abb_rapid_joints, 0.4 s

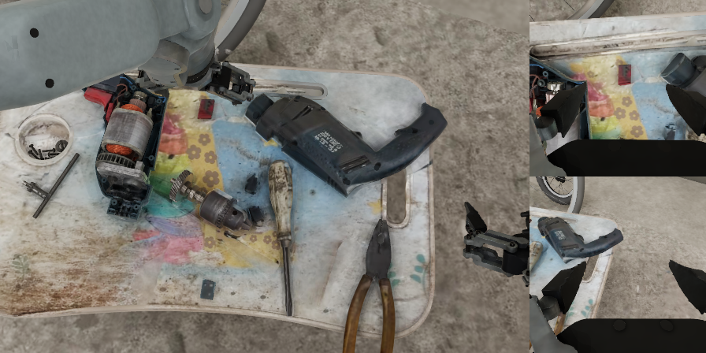R joints -81 38 16 138 60 -31 41, 410 -205 148, 79 13 -60, 15 -99 -1, 92. L joints -40 -66 104 -74 -151 34 -31, 590 151 48, 17 -3 -99, -16 -99 0, 89. Camera 117 71 960, 37 0 -93, -1 -100 0
T_ROB_R: MoveAbsJ [-81.4,37.8,15.8,137.5,60.3,-31.0,41.0], vmax, fine, tool0;
T_ROB_R: g_MoveTo 92.2;
T_ROB_L: MoveAbsJ [-39.8,-66.4,103.6,-74.2,-150.5,34.1,-31.5], vmax, fine, tool0;
T_ROB_L: g_MoveTo 89.1;

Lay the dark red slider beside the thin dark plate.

T_ROB_L: MoveAbsJ [-39.1,-66.8,103.6,-73.5,-151.2,33.3,-31.7], vmax, fine, tool0;
T_ROB_L: g_MoveTo 47.8;
